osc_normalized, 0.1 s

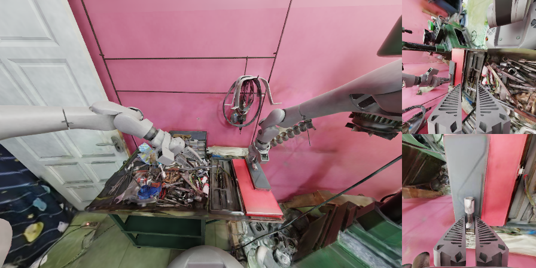R 628 -330 92, 33 -12 -94, 10 99 -9, 27. L 451 55 247, 14 -65 -74, -10 74 -67, 43. Base. Camera 46 24 649, 86 1 -50, 1 -100 0

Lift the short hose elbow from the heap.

[-0.011, 0.013, 0.037, 0.003, -0.003, 0.002, 0.53, 0.000, 0.000, 0.000, 0.000, 0.000, 0.000, 0.27, 0.000, 0.000, 0.000]
